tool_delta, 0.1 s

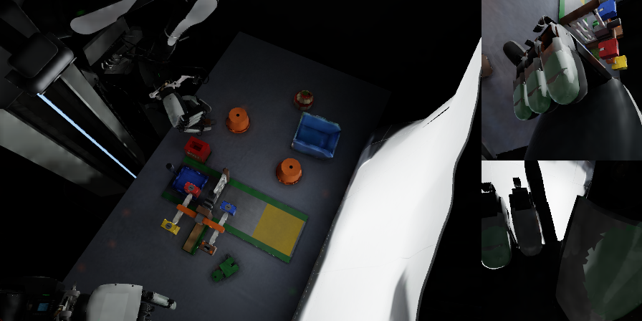R -205 677 -64, 29 90 32, -95 25 15, 95, tips 29 132 73, 30 10 82, 22 75 8, 38 73 -4, 53 71 -16. L -111 813 475, 59 81 4, 7 0 -100, 47, tips 26 -109 80, 25 -36 83, 19 -74 16, 36 -73 4, 52 -73 -8. Camera 850, 0 93 37, 100 0 0

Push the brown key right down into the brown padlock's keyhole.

L496500504501500501497t500500500i500500500
